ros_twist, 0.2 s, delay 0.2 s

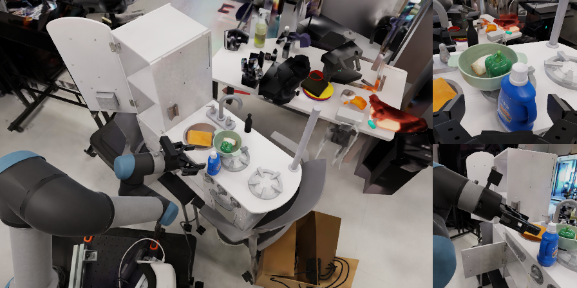R 613 -190 384, 60 -68 -43, -74 -67 3, 85. Camera 47 -404 1304, 56 14 -81, 24 -97 -1

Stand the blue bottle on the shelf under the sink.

twist: {linear: {x: -0.034, y: 0.005, z: -0.028}, angular: {x: -0.09, y: -0.16, z: -0.07}}
gripper: {position: 0.085}
